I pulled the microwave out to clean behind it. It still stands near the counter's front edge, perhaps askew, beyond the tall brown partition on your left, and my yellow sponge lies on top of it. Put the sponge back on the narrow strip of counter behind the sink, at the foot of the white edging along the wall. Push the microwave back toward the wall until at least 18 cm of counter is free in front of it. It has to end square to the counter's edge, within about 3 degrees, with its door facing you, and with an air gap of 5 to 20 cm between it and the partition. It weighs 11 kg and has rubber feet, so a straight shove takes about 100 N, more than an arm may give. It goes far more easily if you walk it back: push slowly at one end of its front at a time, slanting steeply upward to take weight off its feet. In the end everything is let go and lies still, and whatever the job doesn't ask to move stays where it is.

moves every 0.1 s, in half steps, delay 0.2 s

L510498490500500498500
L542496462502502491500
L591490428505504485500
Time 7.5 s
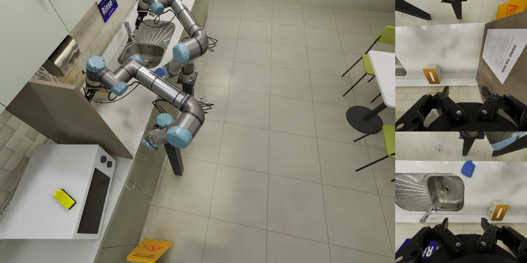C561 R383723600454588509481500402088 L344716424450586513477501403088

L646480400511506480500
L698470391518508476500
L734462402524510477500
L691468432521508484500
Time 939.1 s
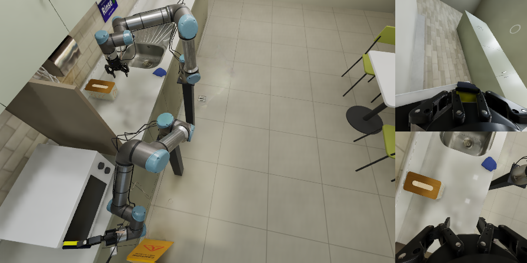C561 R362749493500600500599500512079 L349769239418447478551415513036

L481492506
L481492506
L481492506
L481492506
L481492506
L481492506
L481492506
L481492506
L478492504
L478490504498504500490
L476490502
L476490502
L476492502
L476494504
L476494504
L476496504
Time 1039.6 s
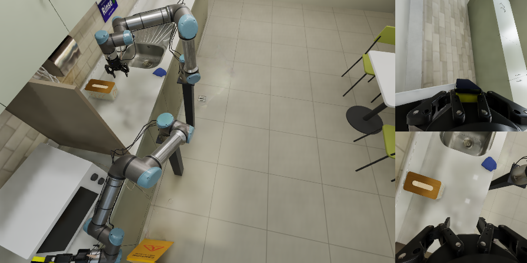C561 R362749493500600500599500512079 L319765225414449501551414498041

L500496500
L512498498
L509496496
L516502497
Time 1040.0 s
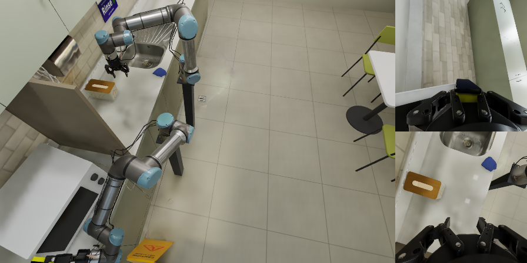C561 R362749493500600500599500512079 L319765225414448502552414498041

L522508498
L522516508
L519524517
L513520516
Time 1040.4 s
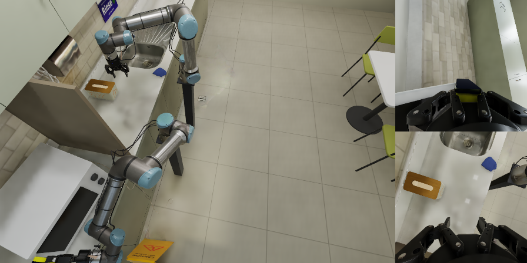C561 R362749493500600500599500512079 L320765225414448503552414498041

L510520521
L508516521498498500490
L508512519
L506512521
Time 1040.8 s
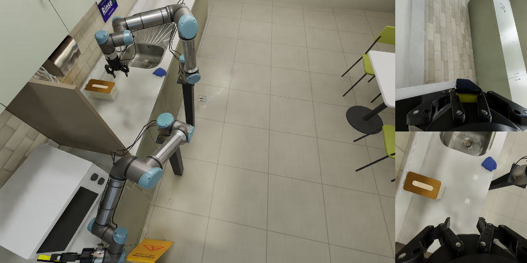C561 R362749493500600500599500512079 L322769227414449502551414498041

L506512519
L506512521
L503508516
L498500513
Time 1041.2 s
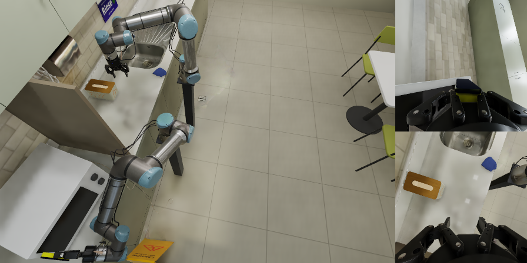C561 R362749493500600500599500512079 L323772229414449502551414499041

L492494510
L487488508
L485486509
L485482507
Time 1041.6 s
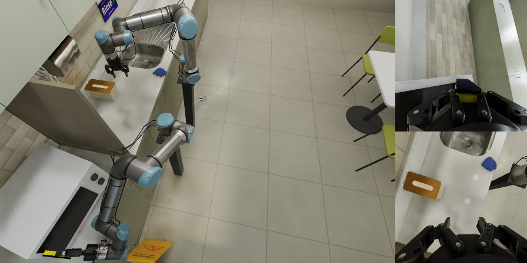C561 R362749493500600500599500512079 L323773231414449502551414499041

L487482506
L487480506
L487478506
L487478506
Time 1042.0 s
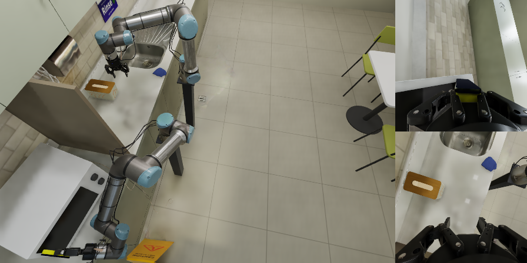C561 R362749493500600500599500512079 L322773232414449502551414499041

L487476506
L485476509
L482474511
L480472512
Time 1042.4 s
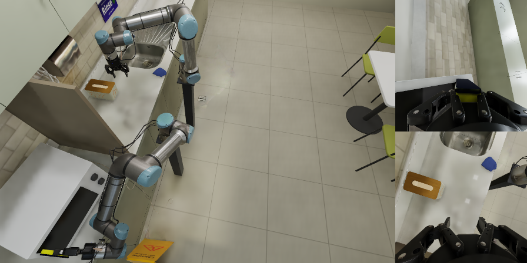C561 R362749493500600500599500512079 L322772232414449501551414499041

L478470514
L478472514
L478474514
L478478512
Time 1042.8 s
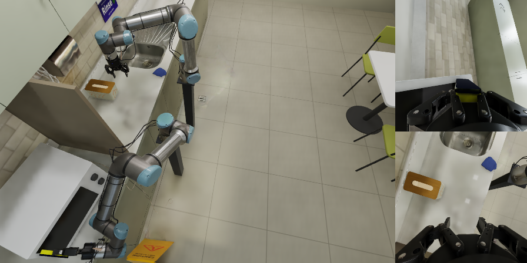C561 R362749493500600500599500512079 L321771232414449501551414499041

L478480512
L478482512
L478482512
L480482512
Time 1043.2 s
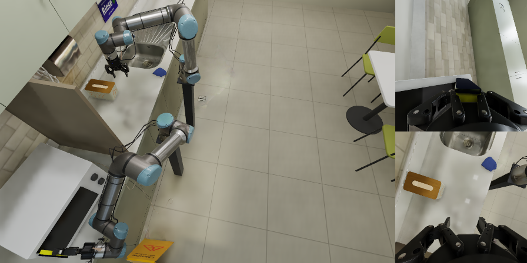C561 R362749493500600500599500512079 L321770232414449501551414499041

L478482512
L478482512
L477482510
L479482510
L479484510
L478484512
L477484510
L477484510
L477482510
L475482509
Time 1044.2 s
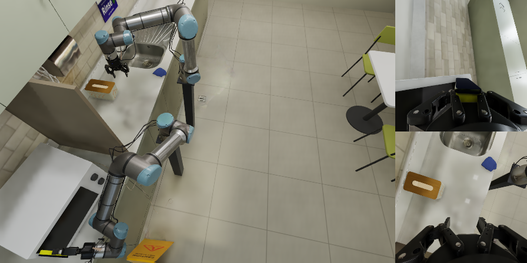C561 R362749493500600500599500512079 L321770232414449501551414499041

L475482509
L473480507
L471480507
L470480505
L469482506
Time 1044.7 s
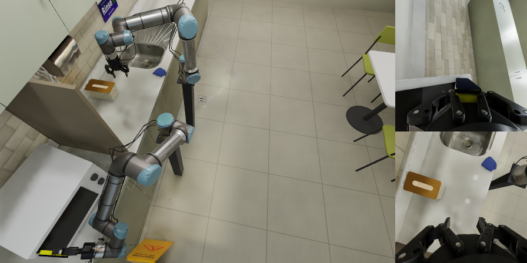C561 R362749493500600500599500512079 L321770232414449501551414498041

L469482508
L469482508
L467482506
L465482506498504500490
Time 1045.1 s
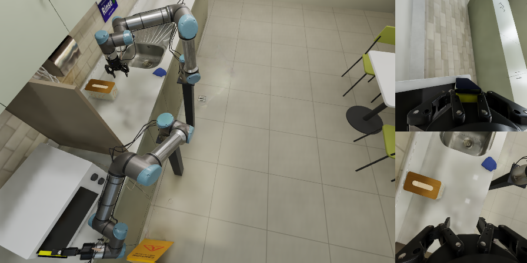C561 R362749493500600500599500512079 L321769232414449501551414499041

L465484506
L465488508
L467488510
L467488510
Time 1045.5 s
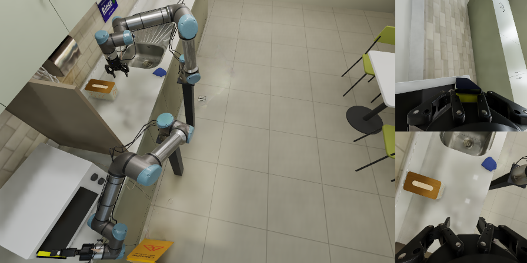C561 R362749493500600500599500512079 L321768231414449501551414499041

L465490510
L467490510
L467490510
L467490510
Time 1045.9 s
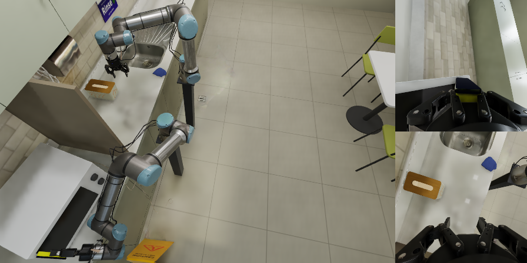C561 R362749493500600500599500512079 L321768231414449501551414498041

L467490510
L467490510
L468490512
L468490512
L468490512
L468490512
L467490510
L467488510
L467486510
L465486508
L465484508
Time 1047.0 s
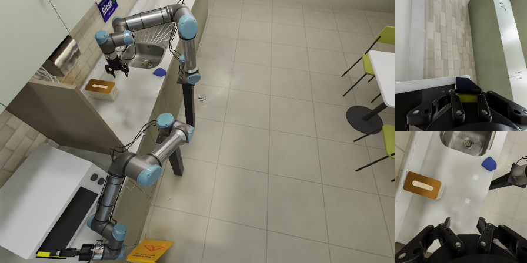C561 R362749493500600500599500512079 L321768231414449502551414498041

L465484508
L465484510
L465486510
L465486510
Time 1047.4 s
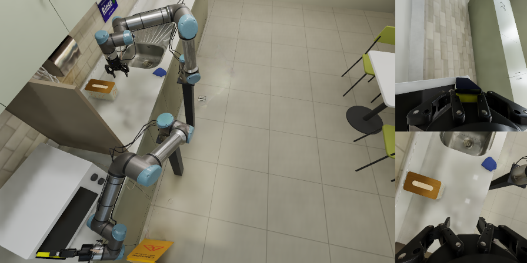C561 R362749493500600500599500512079 L320768231414449501551414498041

L465486510
L467486510
L468486512
L468486512
L466486512
L465486510
